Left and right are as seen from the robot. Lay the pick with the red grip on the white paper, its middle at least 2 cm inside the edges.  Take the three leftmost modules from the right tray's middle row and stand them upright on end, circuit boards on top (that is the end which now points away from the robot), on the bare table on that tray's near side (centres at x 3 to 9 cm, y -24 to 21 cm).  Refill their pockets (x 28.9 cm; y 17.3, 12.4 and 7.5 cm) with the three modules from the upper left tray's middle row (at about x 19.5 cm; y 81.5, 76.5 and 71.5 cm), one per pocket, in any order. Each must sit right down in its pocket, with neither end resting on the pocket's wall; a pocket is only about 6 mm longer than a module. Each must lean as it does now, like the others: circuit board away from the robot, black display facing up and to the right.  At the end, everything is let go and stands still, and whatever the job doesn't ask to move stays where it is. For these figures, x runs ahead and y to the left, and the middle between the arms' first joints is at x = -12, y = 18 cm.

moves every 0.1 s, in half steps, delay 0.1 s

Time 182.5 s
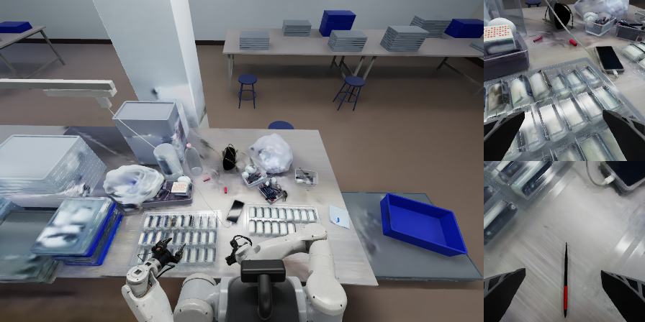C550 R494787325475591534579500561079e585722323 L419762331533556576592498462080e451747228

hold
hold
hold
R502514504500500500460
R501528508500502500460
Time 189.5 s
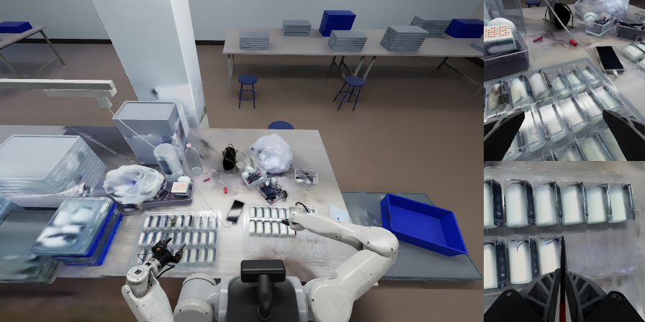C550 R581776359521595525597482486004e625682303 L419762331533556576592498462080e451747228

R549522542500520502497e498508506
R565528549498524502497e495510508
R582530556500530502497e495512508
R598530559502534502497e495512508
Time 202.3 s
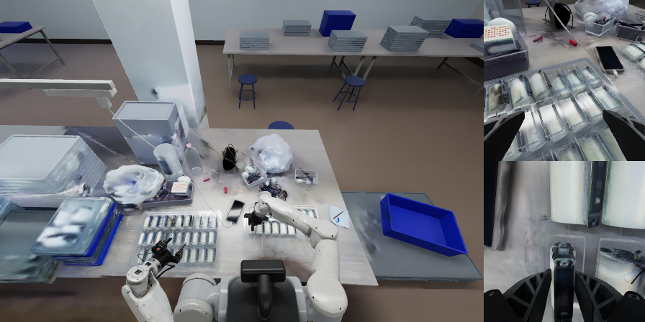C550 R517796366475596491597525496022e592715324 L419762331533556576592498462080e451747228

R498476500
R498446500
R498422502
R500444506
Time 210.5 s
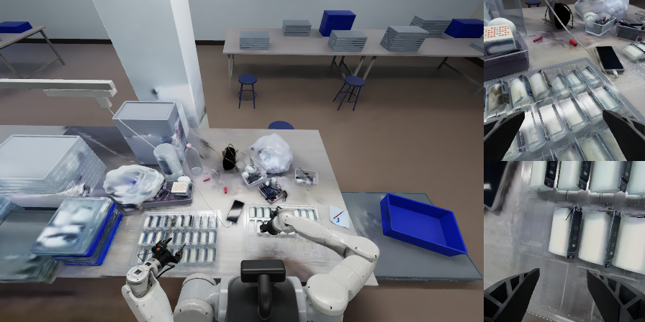C550 R536784353469594512595530510050e620709304 L419762331533556576592498462080e451747228

R479496541482504497500
R486494525490502497500
R487496519492502499500
R493500518490502497500
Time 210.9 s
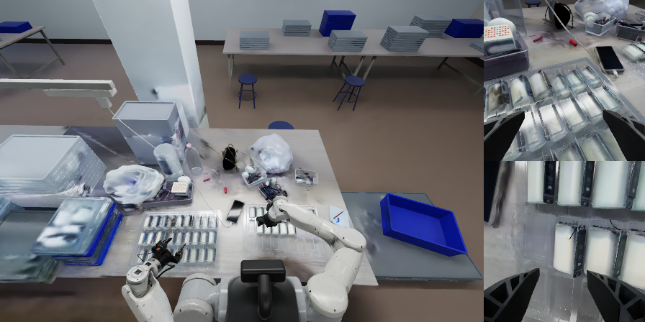C550 R533784360472596501596528503050e612709313 L419762331533556576592498462080e451747228

R493498520490502497500
R491496515492502499500
R493498514494502500500
R493498512494502498500
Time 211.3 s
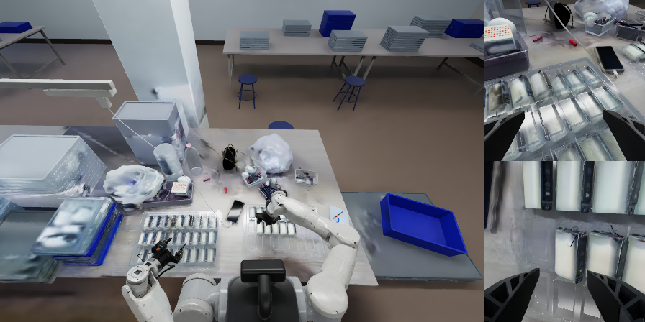C550 R533784363473596495596527499050e608709317 L419762331533556576592498462080e451747228

R493498510494502498500
R493496512496500500500
R495498510496500500500
R498498506
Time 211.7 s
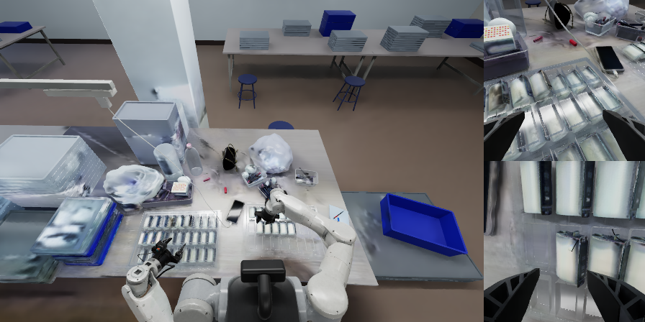C550 R532785364474596491597526497050e605709319 L419762331533556576592498462080e451747228

R498498502
hold
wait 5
R500518500
R500534500
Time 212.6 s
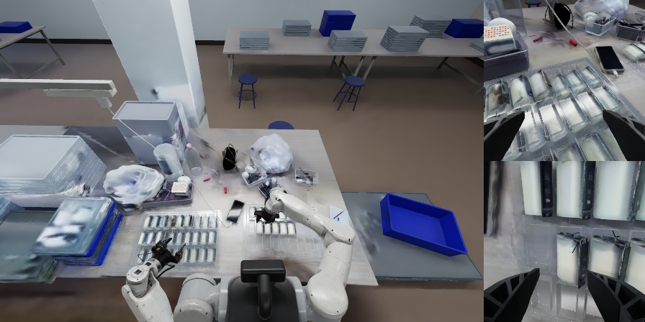C550 R532785365474596491597526497050e604709319 L419762331533556576592498462080e451747228

R500540496
R498524496
R498518496
R498520498
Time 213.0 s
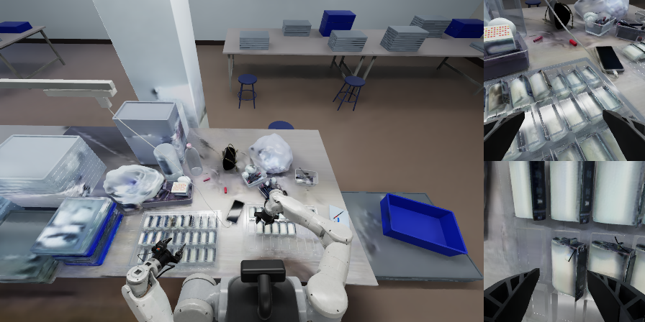C550 R532790365474596491597526497050e603711319 L419762331533556576592498462080e451747228

R500522498
R500514496
R500512496
R498512498
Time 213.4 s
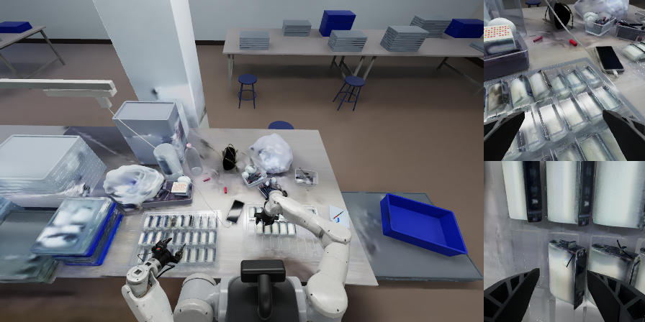C550 R532793365474596491597526497050e603712319 L419762331533556576592498462080e451747228

R500512498
R500510498
R500512498
R498512496
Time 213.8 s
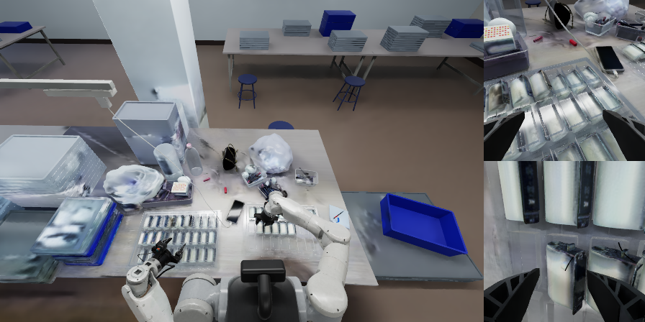C550 R532794366474596491597526497050e602713319 L419762331533556576592498462080e451747228

R498512496
R500508498
R500504498
hold
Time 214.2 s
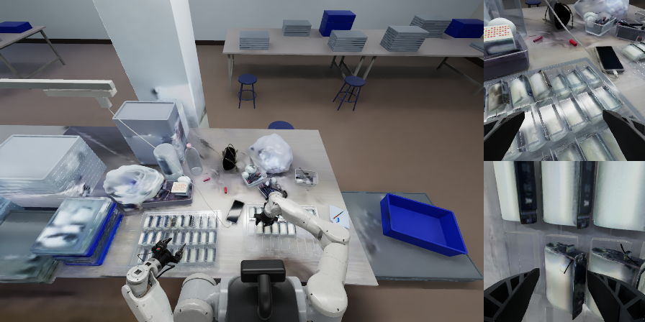C550 R532796365474596491597526497050e602714319 L419762331533556576592498462080e451747228

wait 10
R496500498
R492498499
R490494499
R488490499
R488488499
R486484501
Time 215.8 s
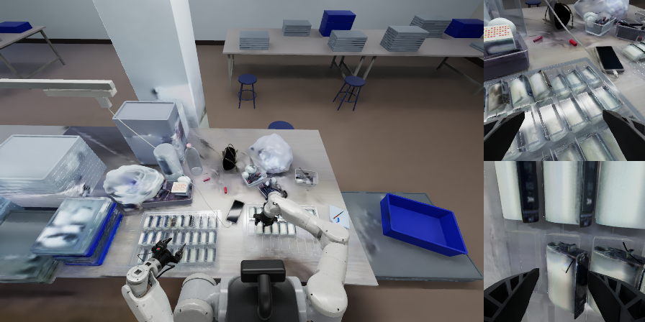C550 R531795365475596491597525496050e601714320 L419762331533556576592498462080e451747228

R486484501
R490486503
R498496504500500500484
R500502504500500500484
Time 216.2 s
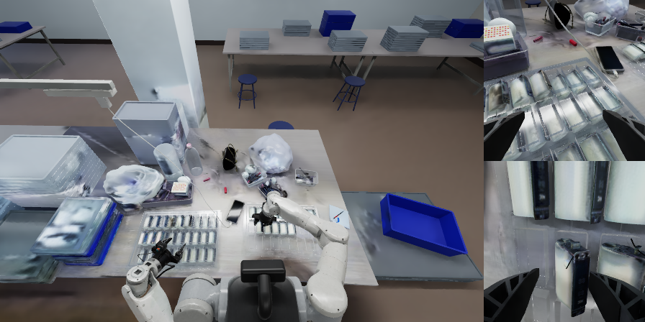C550 R529794365474596490597525497047e601713320 L419762331533556576592498462080e451747228

R500510504502500500481
R500516502502500500488
R500512498500500500477
R500504498498500500482
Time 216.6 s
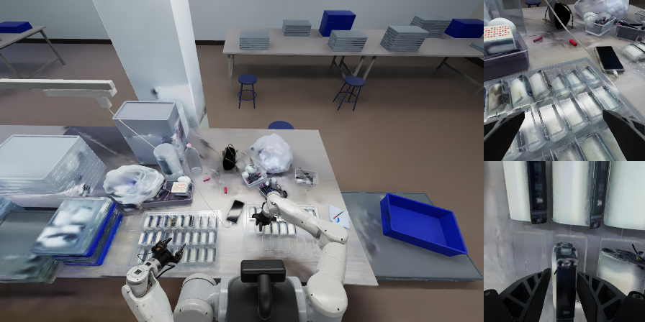C550 R529796365475596491597525497024e600714320 L419762331533556576592498462080e451747228

R498500500500500502486
R498500500500500500487
R498500500500500500487
R498486500
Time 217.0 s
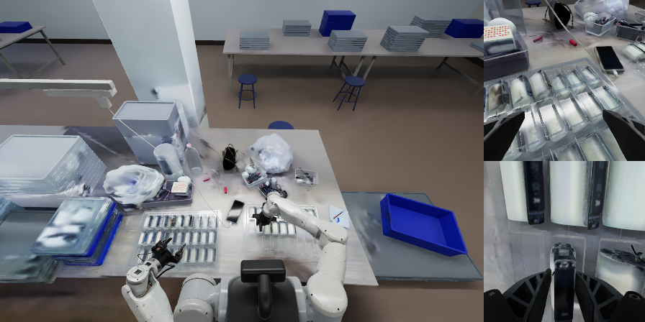C550 R530796365474596491597525497022e600714320 L419762331533556576592498462080e451747228

R498474500
R496444500
R498420502
R498442506
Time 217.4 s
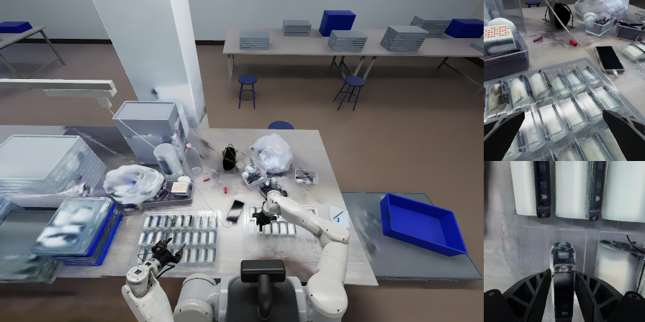C550 R530792364475596490597525496022e601712320 L419762331533556576592498462080e451747228

R503476510
R504494504
R502496502
R502496502
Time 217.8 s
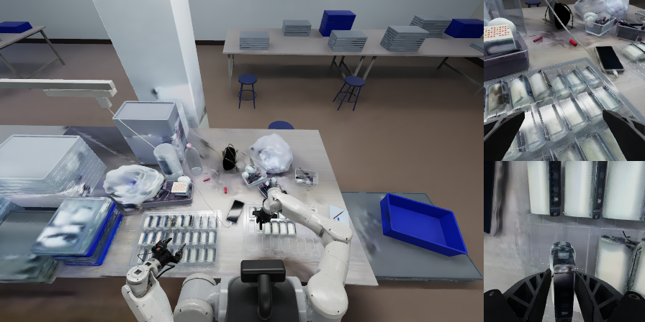C550 R529785365474596490597525497022e603709320 L419762331533556576592498462080e451747228

R502496504
R500496504
R500498502
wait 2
R521498482514496505490
R543498461529492508490
R541504463520496503490
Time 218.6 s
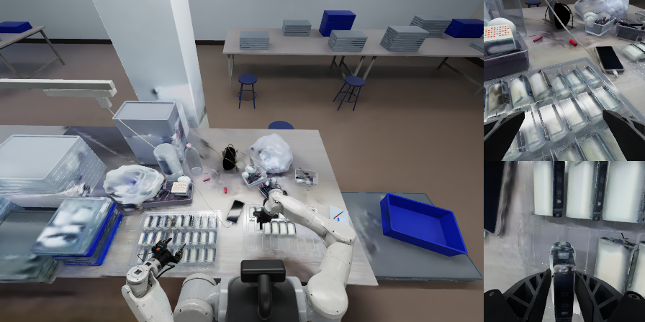C550 R531783364472596498596528502022e607709317 L419762331533556576592498462080e451747228

R545506459518496503490
R547500455529492508490
R543504461518496505490
R547508459516496503490
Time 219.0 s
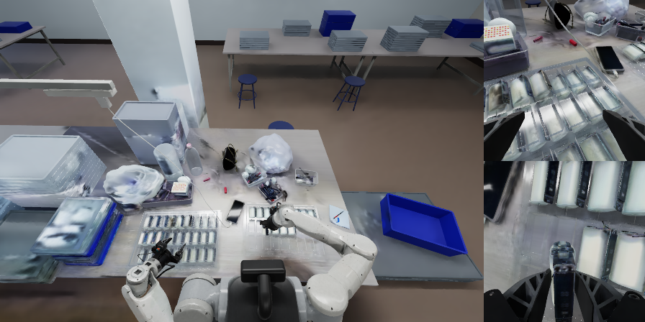C550 R538783356468594514594531512022e621708303 L419762331533556576592498462080e451747228

R547500457530492506490
R541504459518496503490
R547508455516496503490
R548502453529492508490
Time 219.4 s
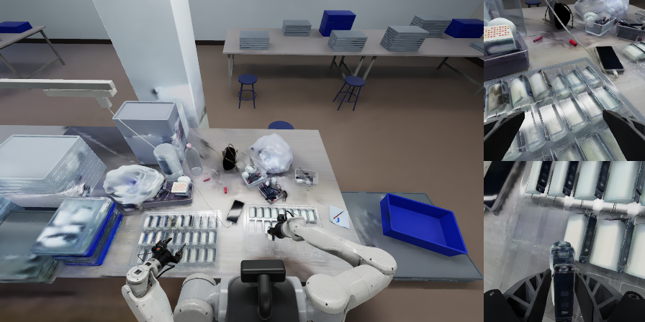C550 R545783351464590526593532519022e630705291 L419762331533556576592498462080e451747228

R543508457516496503490
R547510455514496501490
R546500453530492506490
R543510455516496503490
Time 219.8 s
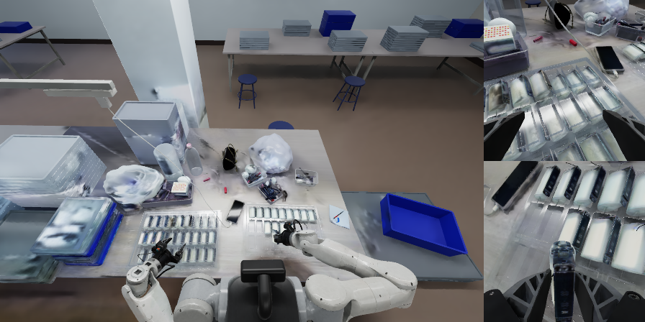C550 R552782344456579542589532533022e636696275 L419762331533556576592498462080e451747228

R548510453514496503490
R547500455530492506490
R545510455516496501490
R545510455514496501490
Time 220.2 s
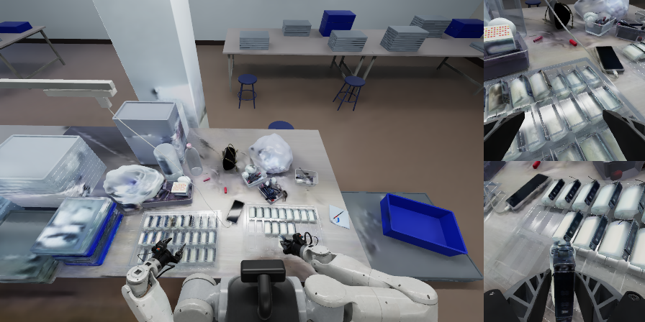C550 R560782336451569553586529542022e637687263 L419762331533556576592498462080e451747228

R548500453530492506490
R543512457516496503490
R543512457514496503490
R543498455528492506490
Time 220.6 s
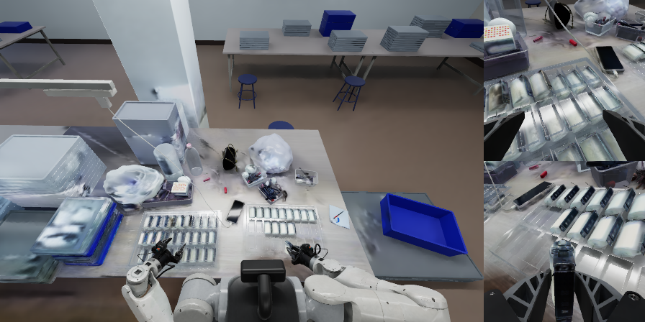C550 R568781329445557561583524551021e637681257 L419762331533556576592498462080e451747228

R541512459516496501490
R539510459516494503490
R542500453529490508490
R535512460516496503490
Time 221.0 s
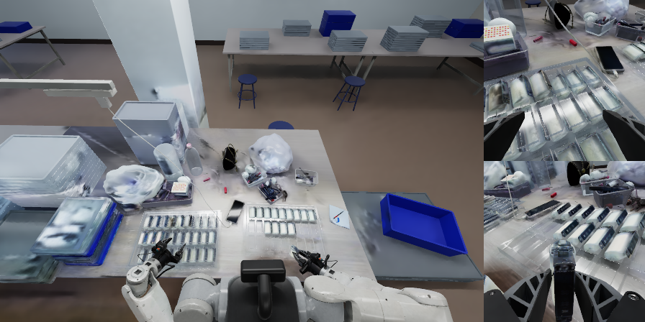C550 R574780324441544567579519558021e637679256 L419762331533556576592498462080e451747228

R527522460516494503490
R527520454527490508490
R521528459516494503490
R501518492520494505490
